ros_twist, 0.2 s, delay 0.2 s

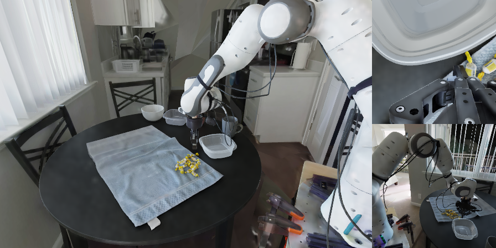R 605 -140 44, -3 -1 -100, -45 90 1, 0. Camera 170 598 567, 50 -76 -42, -83 -55 0

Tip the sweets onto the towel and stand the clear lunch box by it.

twist: {linear: {x: 0.001, y: 0.000, z: -0.027}, angular: {x: 0.01, y: -0.02, z: 0.02}}
gripper: {position: 0.000}
